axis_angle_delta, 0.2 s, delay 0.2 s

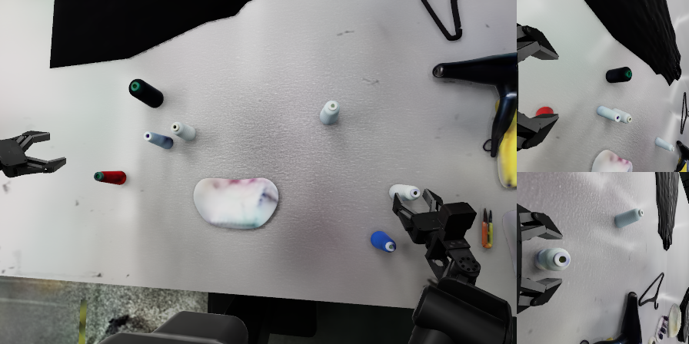R 283 -481 89, 71 11 -69, 15 -99 -1, 63. L 404 467 193, 38 -46 -80, -77 -63 0, 83. Camera 296 -200 792, 7 16 -98, 1 -99 -16

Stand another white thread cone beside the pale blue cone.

right position: 0.6 0.0 -0.4; rotation: -0.75 -0.64 0.16 0.3; gripper: 0.8
left position: 0.0 0.0 0.0; gripper: 8.4
